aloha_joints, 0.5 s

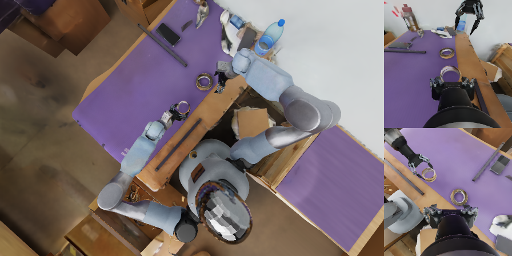R joints -58 -58 -4 108 90 -14 -48, 349 -439 790, 22 19 -96, 64 -76 0, 103. L joints 139 72 -97 -97 -87 23 13, 407 -224 692, 0 -72 -69, -100 0 1, 83. Camera 229 -94 1739, 5 -6 -100, -75 -66 0
[2.427, 1.261, -1.702, -1.697, -1.526, 0.393, 0.231, 0.80, -1.019, -1.013, -0.072, 1.889, 1.574, -0.238, -0.834, 1.00]

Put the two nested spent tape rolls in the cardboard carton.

[2.312, 1.079, -1.658, -1.770, -1.491, 0.381, 0.370, 0.76, -1.019, -1.013, -0.072, 1.889, 1.574, -0.238, -0.834, 1.00]
